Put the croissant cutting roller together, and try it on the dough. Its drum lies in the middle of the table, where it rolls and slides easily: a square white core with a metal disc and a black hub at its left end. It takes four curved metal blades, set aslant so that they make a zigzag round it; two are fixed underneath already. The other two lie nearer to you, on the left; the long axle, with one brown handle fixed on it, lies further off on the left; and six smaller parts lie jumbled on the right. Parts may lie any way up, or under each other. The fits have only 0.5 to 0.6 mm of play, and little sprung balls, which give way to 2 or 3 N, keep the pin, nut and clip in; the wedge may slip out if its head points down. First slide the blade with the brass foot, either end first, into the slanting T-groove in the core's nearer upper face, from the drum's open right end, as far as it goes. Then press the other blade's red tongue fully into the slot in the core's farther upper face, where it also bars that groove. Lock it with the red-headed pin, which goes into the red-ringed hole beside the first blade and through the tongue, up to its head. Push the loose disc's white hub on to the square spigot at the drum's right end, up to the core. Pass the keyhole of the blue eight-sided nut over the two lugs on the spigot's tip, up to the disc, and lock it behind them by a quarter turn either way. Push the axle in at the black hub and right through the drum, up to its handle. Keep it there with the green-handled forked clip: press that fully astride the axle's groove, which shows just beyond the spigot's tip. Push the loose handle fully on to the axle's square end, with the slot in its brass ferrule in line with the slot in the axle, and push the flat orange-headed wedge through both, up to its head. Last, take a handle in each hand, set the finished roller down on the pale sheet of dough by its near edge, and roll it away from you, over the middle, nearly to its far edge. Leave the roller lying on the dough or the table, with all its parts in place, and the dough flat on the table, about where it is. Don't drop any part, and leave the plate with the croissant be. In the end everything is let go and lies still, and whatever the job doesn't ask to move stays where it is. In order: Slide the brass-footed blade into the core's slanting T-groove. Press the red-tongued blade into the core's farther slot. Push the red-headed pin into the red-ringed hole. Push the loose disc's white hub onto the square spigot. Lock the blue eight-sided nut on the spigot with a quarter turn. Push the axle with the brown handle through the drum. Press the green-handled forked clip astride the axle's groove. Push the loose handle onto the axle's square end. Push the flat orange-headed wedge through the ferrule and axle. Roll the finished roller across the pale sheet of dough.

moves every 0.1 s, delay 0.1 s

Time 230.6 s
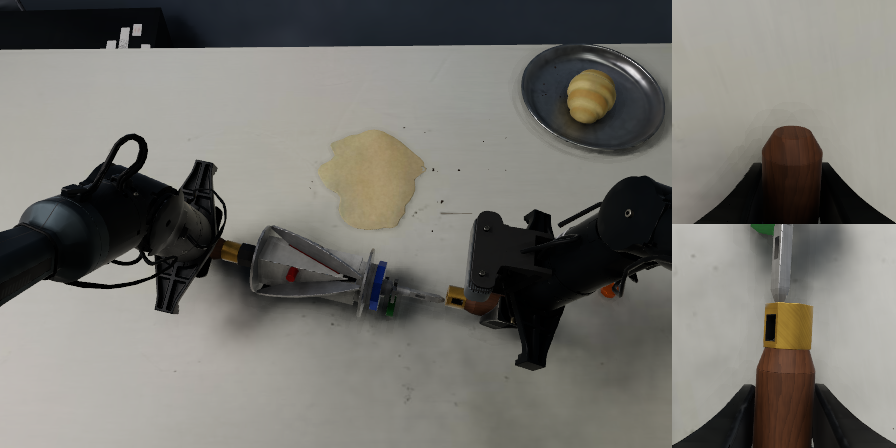C561 R543650308468595508521499598028 L463654330505594533523467591028

R501503498
R500502498
R500502498
R500502498
R500502498
R500502498
R500502498
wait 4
R499501498500501499490
R499502496500502498490
R499501497
hold
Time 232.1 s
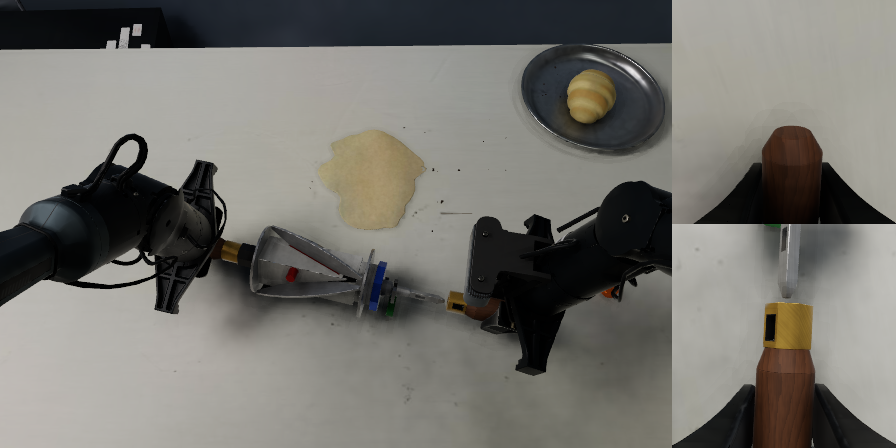C561 R544651307470595507521500598028 L463654330505594533523467591028

R499498501
R499497502
R499497502
R499497502
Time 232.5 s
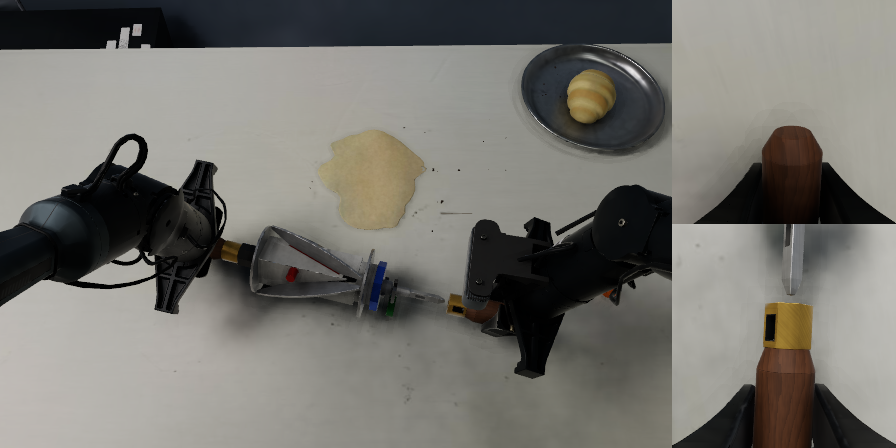C561 R544652306471595507522500598028 L463654330505594533523467591028

R499497501
R499498501
hold
hold
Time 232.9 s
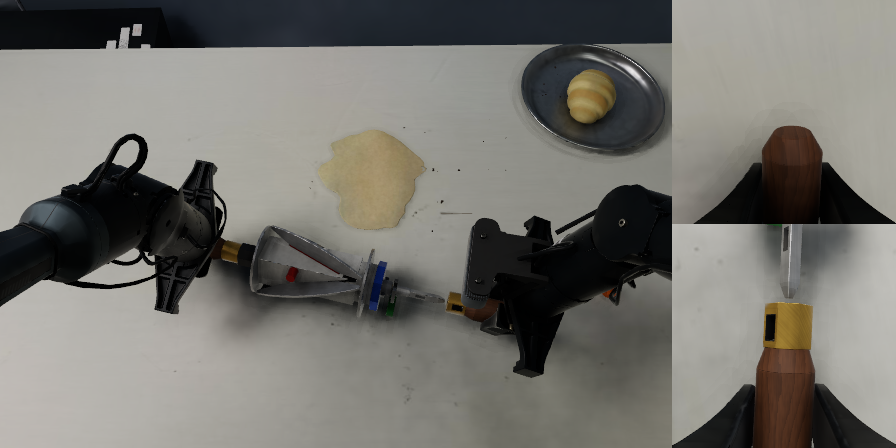C561 R543651307471595508522499598028 L463654330505594533523467591028

hold
R498499501
R497499502502499500490
R495499503
R494499503
R494500502
R493500503
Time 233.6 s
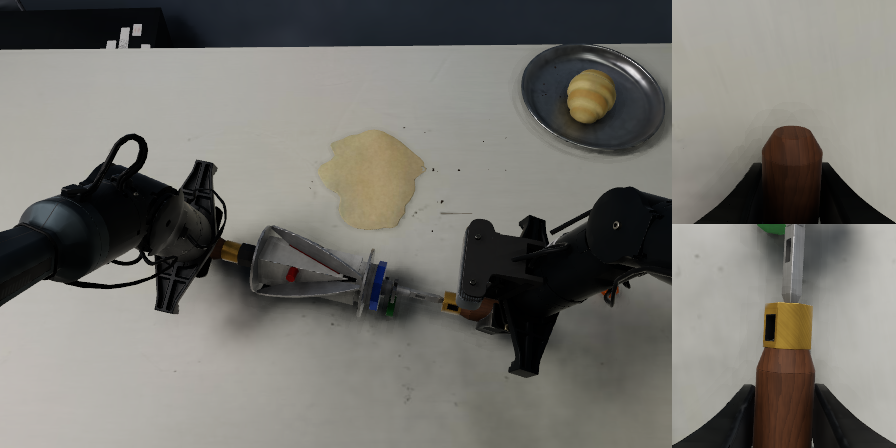C561 R542651307471595509521497598028 L463654330505594533523467591028

R495500503
R497500503
R498500503
R498500503
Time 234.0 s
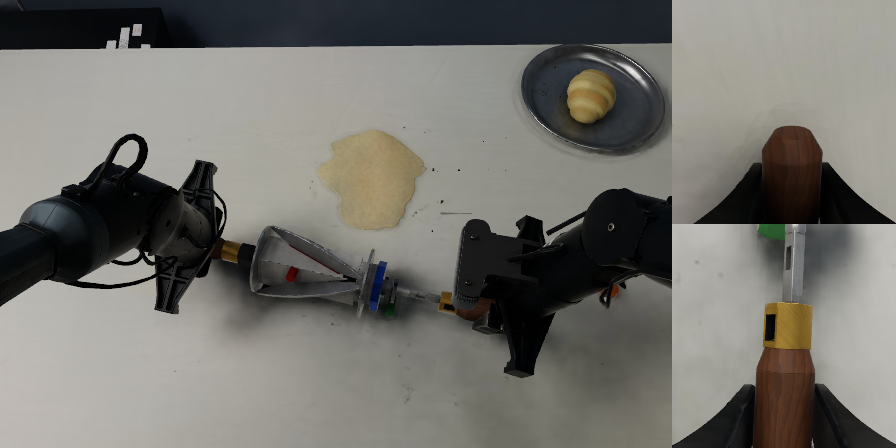C561 R541651307471595509522497598028 L463654330505594533523467591028

R498500503
R498500503
R498500502
hold
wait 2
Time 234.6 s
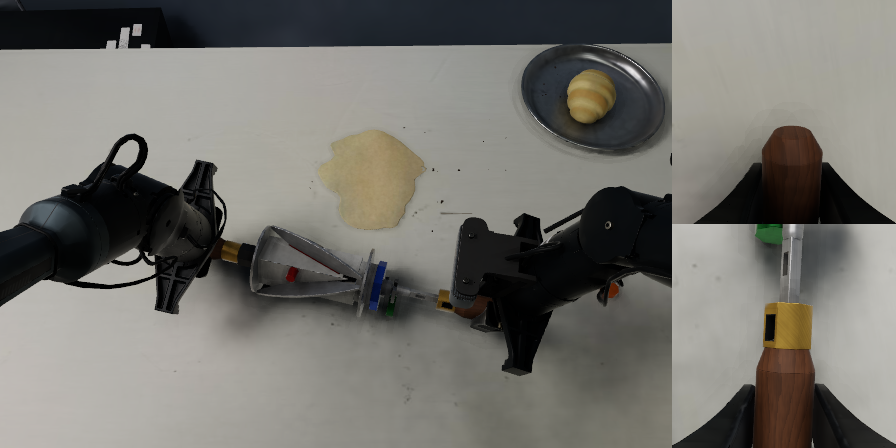C561 R541651307471595509521497598028 L463654330505594533523467591028

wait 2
R499499500498502500490
R498498500496502499490
R497499499497502499490
R497501498499501499490
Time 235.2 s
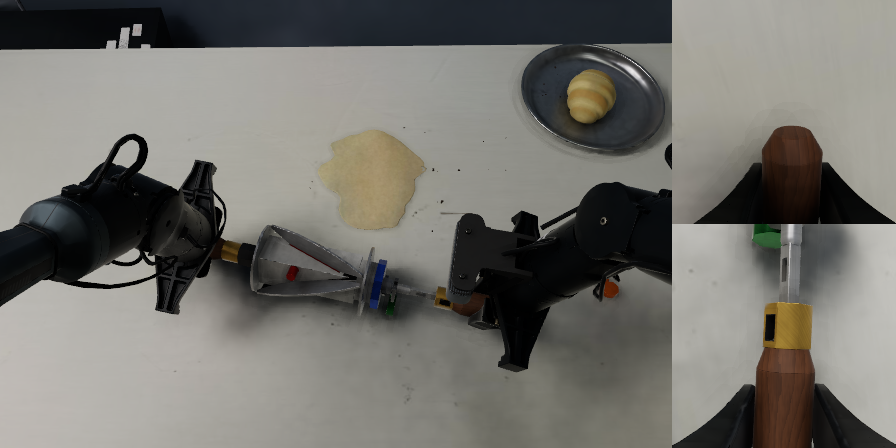C561 R540651308472595509522498597028 L463654330505594533522467592028

R497502500505501498490
R497503503510500497490
R491502503506500498490
R487501503501501500490
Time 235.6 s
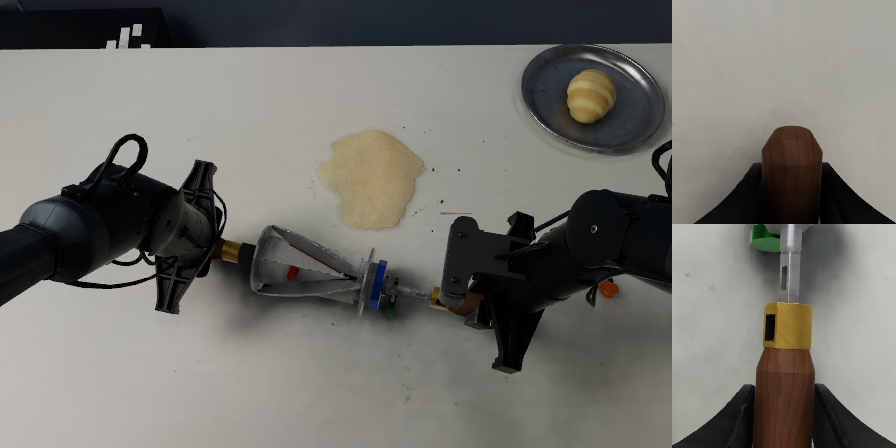C561 R539651308473596512522494597028 L463654330505594533522467592028

R487500502494501502490
R486500502489501503490
R486501503495502502490
R486500502503502500490
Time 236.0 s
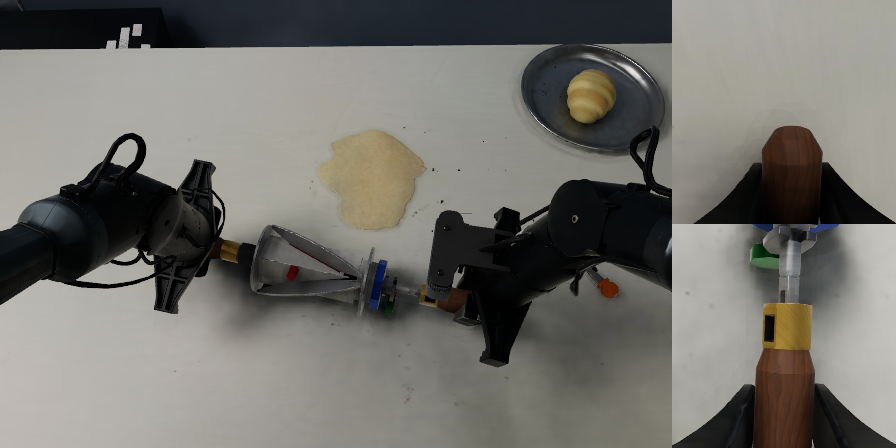C561 R536651309473596508521498598028 L462654330505594533522467592028

R485500501503502500490 L502500500
R484500501501502502490 L502500500
R483500501501501502490 L503500500
R485500502502500502490 L503500500
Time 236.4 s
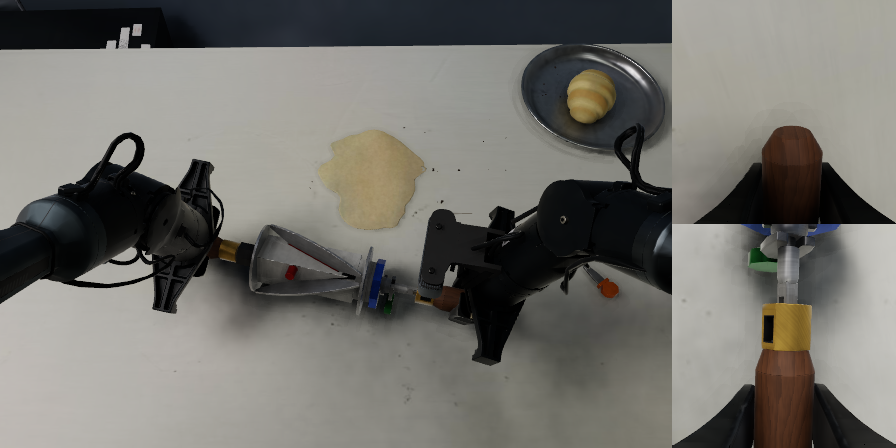C561 R535652310475596509522497597028 L462654330505594533522467592028

R484500502 L503500500
R485500502500501503490 L503500500
R484500503501501502490 L503500500
R483500503 L502500500
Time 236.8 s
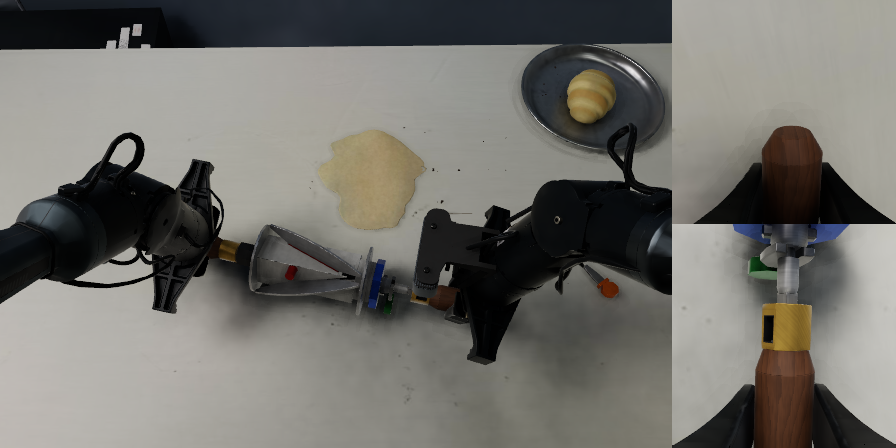C561 R534652310475596509522497597028 L462654330505594533522467592028

R483500502 L502500500
R485500502 L502500499
R486500502 L503500499
R487500502 L503500499
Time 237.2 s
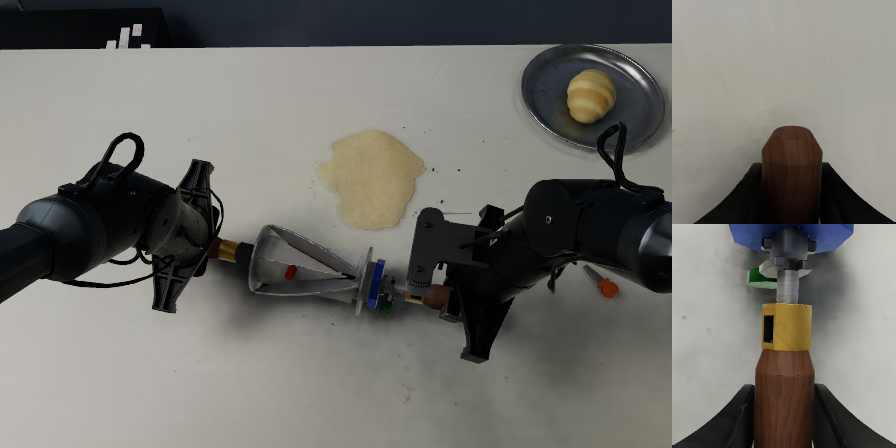C561 R533652310475596509522497597028 L462654330505594533522467592028

R487500502 L502500499
R487500502 L502500500
R487500502 L502500500
R487500502 L502500499
R487500502 L502500499
R487500502 L502500500
R486500502 L502500500
R487500502 L502500499
R487500502 L502500499
R487500502 L502500499
R487500502 L502500499
R492501502501499505490 L502500500
R497502501502498507490 L502500500
R496502501502498506490 L502500499501501500514
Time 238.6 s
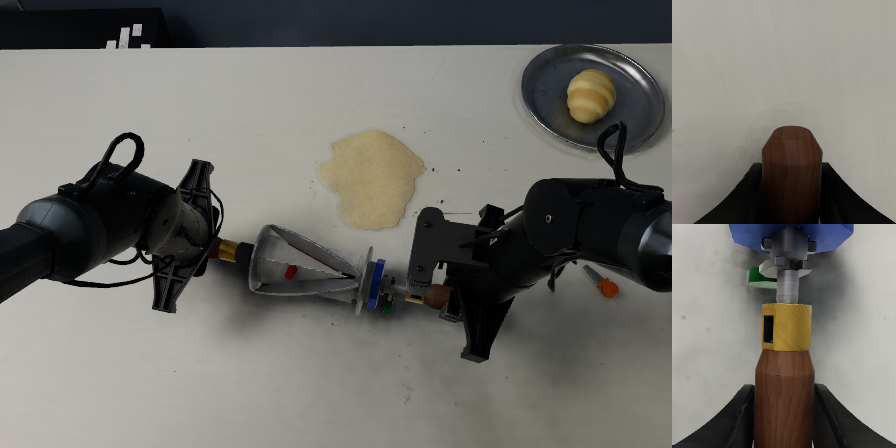C561 R533652310474596509522497597028 L462654330505594533522467592028

R496502501502498504490 L502500499500501500511
R495502500 L502500499500501500508
R497502499 L494495504
R498502499 L492493507502497500500
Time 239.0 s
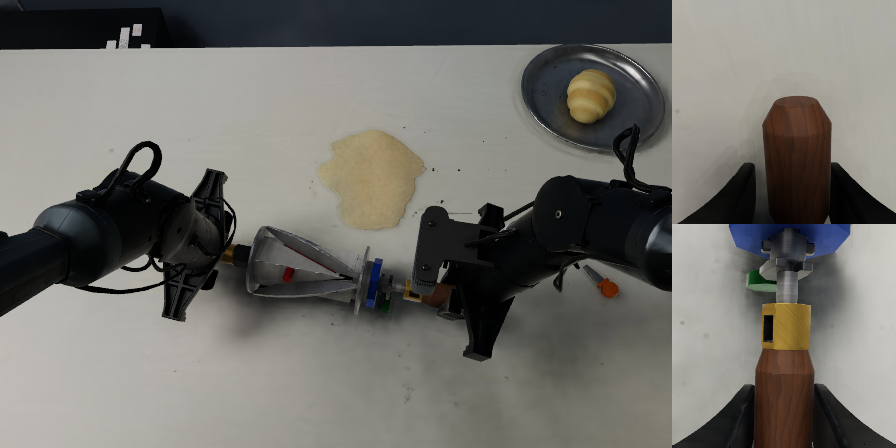C561 R532652311470595509520497598028 L465656328505595531525469592038

R498502499 L493494506502498500500
R498501498492501503490 L495494506505498499500
R498501497484501505490 L497494505508499498500
R498500496477500506490 L499496504510499497500
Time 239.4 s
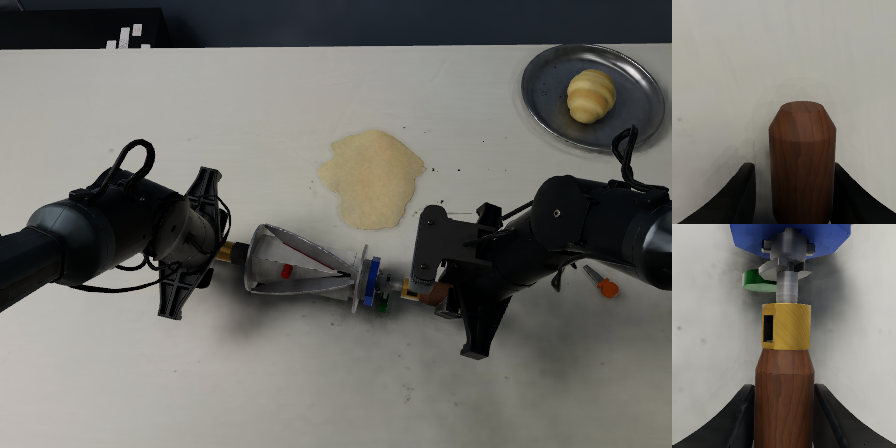C561 R531652312469595508521499598028 L464655328505595532523468592038

R500500495474501507490 L500497504511500497500
R501500495481501505490 L501497505508500498500
R501500495489501502490 L501496505505500499500
R501499496495501501490 L501497504503500499500
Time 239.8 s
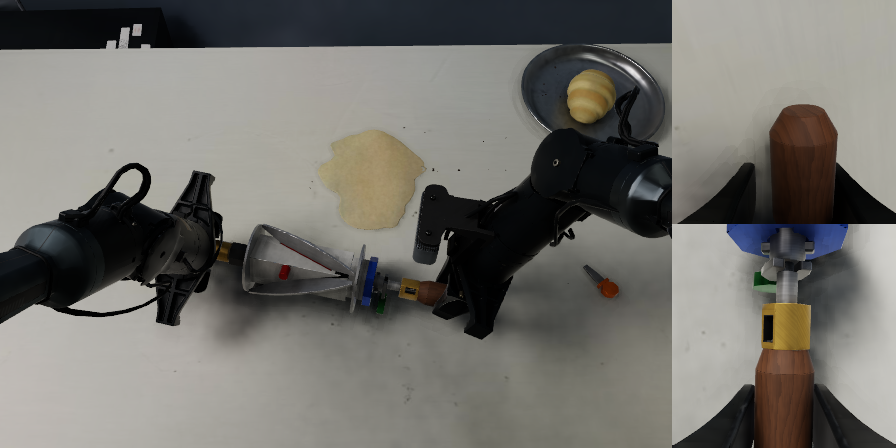C561 R531652311463592487520521596028 L463655328506592540522460589038

R502500497497501500490 L501497503
R502500498 L501497503
R502500498 L502497503
R502500498 L501498502501501500462
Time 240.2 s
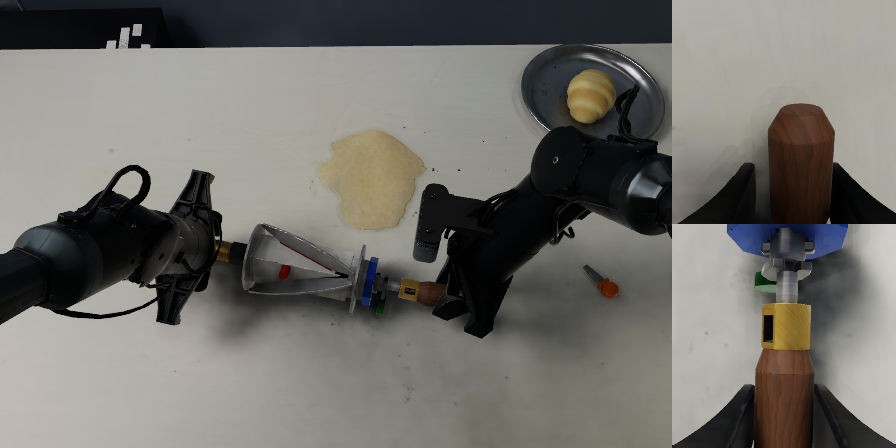C561 R531652311463592486520523595028 L463655329507591541522458588038

R502500498 L500499501501500500462
L500500500500500500473
L500500500500500500474
L500500499500500500474
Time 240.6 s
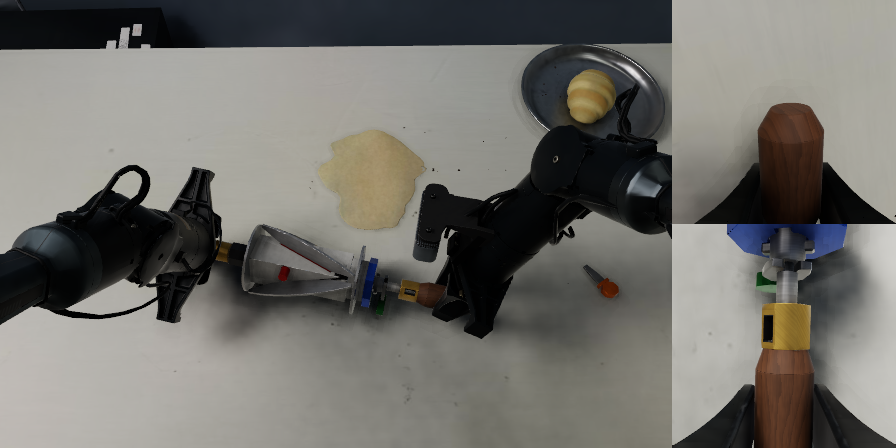C561 R531652311463592485520524595028 L463654329507590542522457588027

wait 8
R502500500
R502500500500500500516
R502500500500500500516
R502500500500500500512
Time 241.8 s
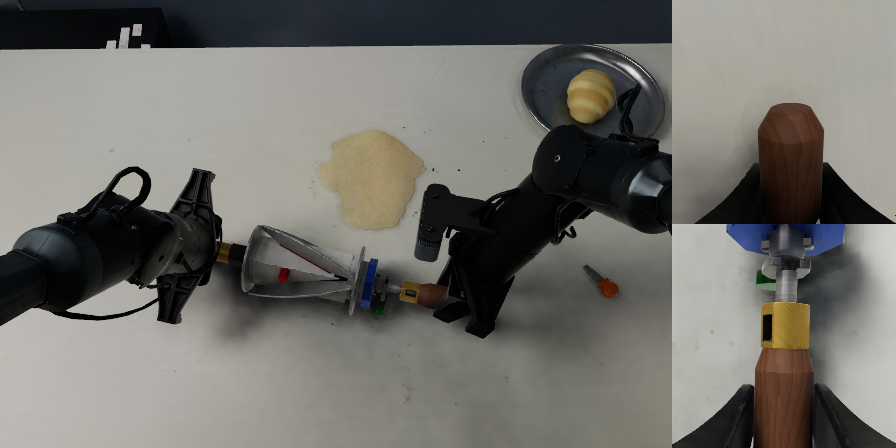C561 R531652311463591485521525595035 L463654329507590542522457588027

hold
R498500498
R498500498
R508481501499502500500
R518462504498506500500
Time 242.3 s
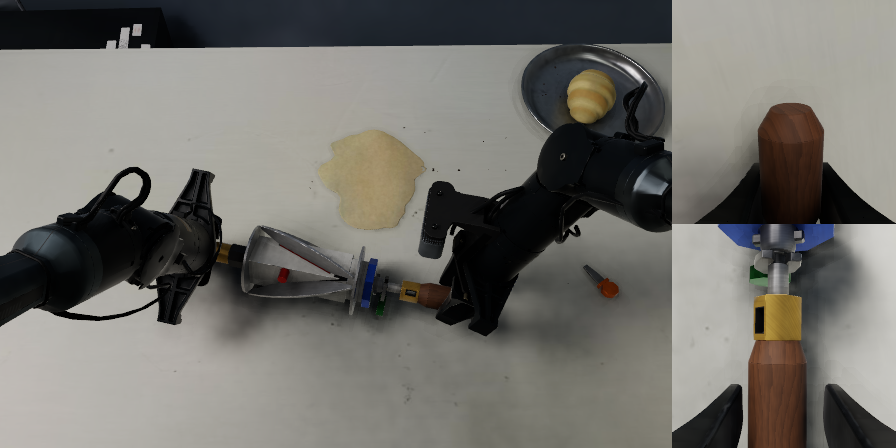C561 R532652311462591484522525594041 L463654329507590542521457588027

R522464505495517500500 L500501499491500502490
R522476506493526500500 L499501498482500505490
R519490504491532500500 L499502496474500506490
R517497502490534500500 L499503494471499506490
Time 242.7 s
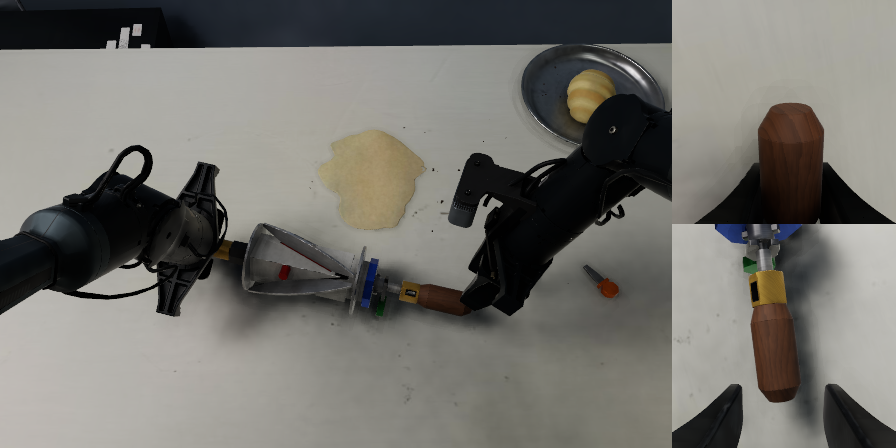C561 R539644312461591485539531587041 L463654330504594533524467591027

R515498502490535501500 L499503492470499506490
R514498505491535501500 L499503492470498506490
R515498506491536501500 L499502492479498504490
R515498506491536502500 L499502493488498502490
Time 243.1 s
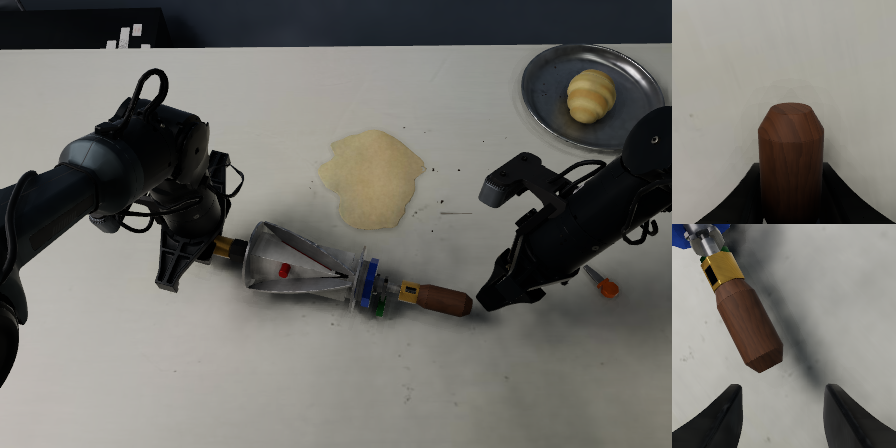C561 R544644310457589488568541561041 L463654329497600503527497596027

R515498506491536502500 L500502495495498500490
R516498506491536502500 L501502497497498500490
R516498507491536502500 L500502497497498500514
R516498507491536502500 L501502497497498500514
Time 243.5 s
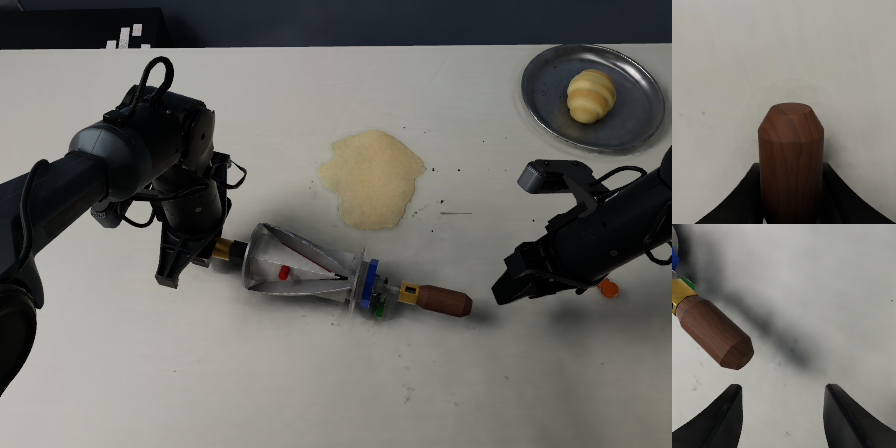C561 R549644310453588494585547524041 L463654328496600498526503597028

R516499507491536503500 L499502499505498497511
R517499506491536503500 L497502502513499495500
R517499506491536503500 L496501505520499494500
R518498506491536503500 L496498509524499493500
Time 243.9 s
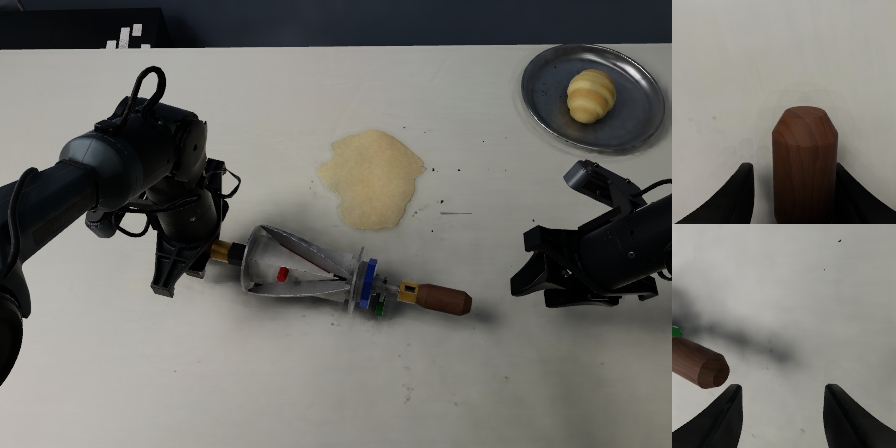C561 R554645311451587501586549484041 L462655327498600503525498597039

R518498507490535504500 L496497510525500493500
R518498507490535504500 L495496511525500494500
R518499506490536505500 L497496510518500496500
R518499506491536505500 L499496508511500498500
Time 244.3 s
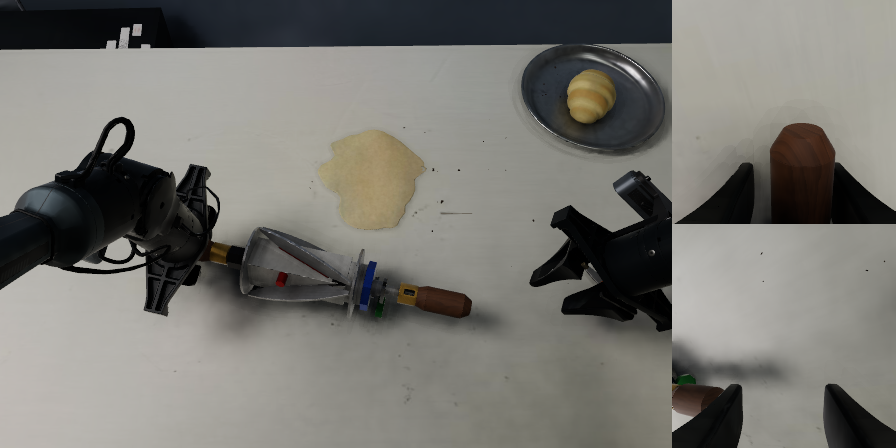C561 R559645311450586508571546447041 L460656328504596526523474594039

R518499506491536505500 L501496505506501499500
R519499506491536505500 L501497503503501500500
R519499506491536505500 L501497503
R520499505491535506500 L500497503
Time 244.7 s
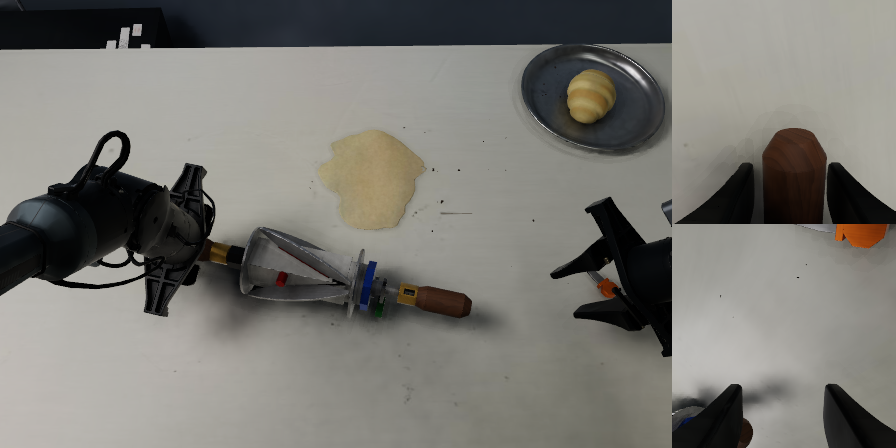C561 R564646312450585516542540419041 L460655329505595531522469592039

R520500505491535507500 L501497502502501500460
R520500505491536507500 L501498502502501500460
R520499505491536507500 L500500500494500502474
R521499505491536507500 L499500499486500504474
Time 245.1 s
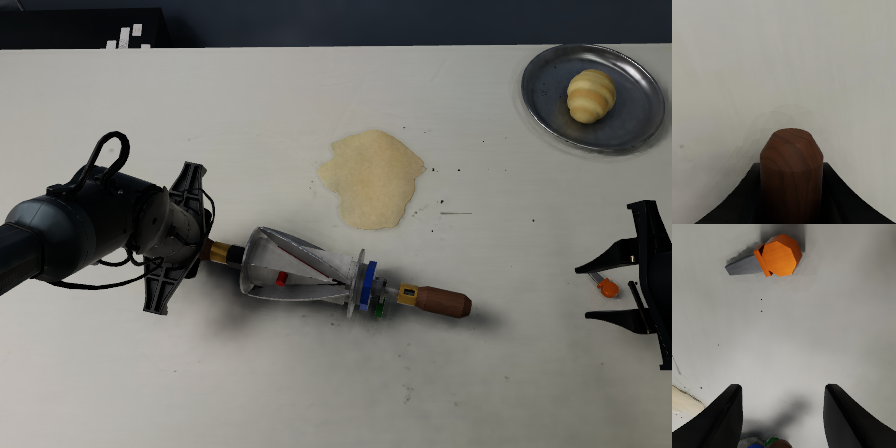C561 R570646312452584524506531405041 L460655329505595532523468592027

R521499505491536508500 L499500498480500505474
R521500505491536508500 L499501495477500505490
R521500504491535508500 L498501492476500505490
R521500504492535509500 L498501491475500505490
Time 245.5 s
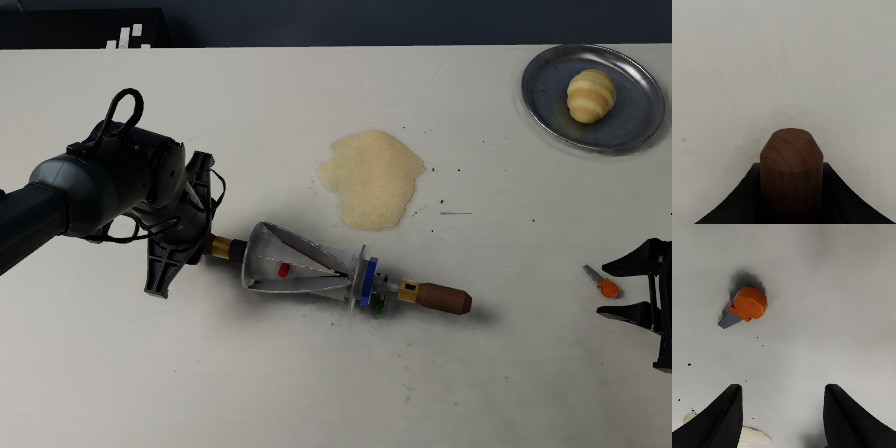C561 R576647313455584532467518407041 L460654330500599515525486596027

R522500504492536509500 L499501493482500503490
R522500503492536509500 L499501494489499502490
R522499503492536510500 L499501495495499500490
R522500503493536510500 L499501495497500500490
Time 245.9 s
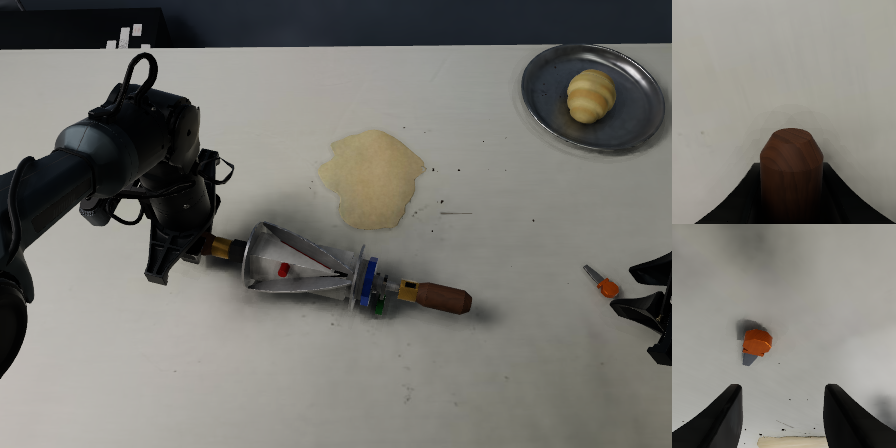C561 R582648313460583538434503425041 L460655329496600499525502597027

R516499503496525507500 L500501496497500500490
R510499503499514503500 L499501496497500500490
R506498503500506500500 L499501496
R505498502501503499500 L500500497
